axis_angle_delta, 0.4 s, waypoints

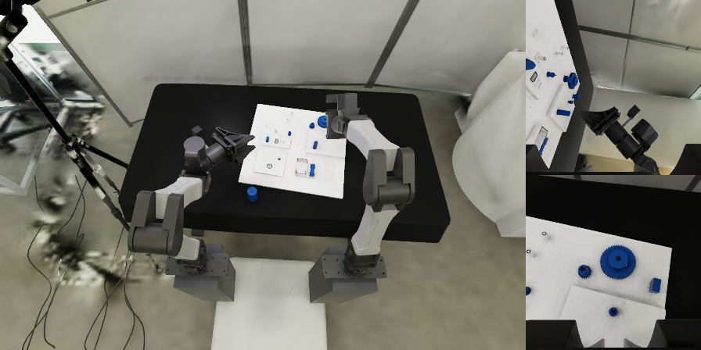R 460 -212 80, 63 5 -77, 8 -100 0, 20. L 340 78 202, 70 -71 -10, 15 0 99, 44. Camera -175 28 955, 47 2 -88, 2 -100 -1

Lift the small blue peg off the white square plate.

right position: 0.3 0.1 0.4; rotation: -0.02 -0.94 0.34 1.0; gripper: 2.1
left position: 0.0 0.0 0.0; gripper: 4.4
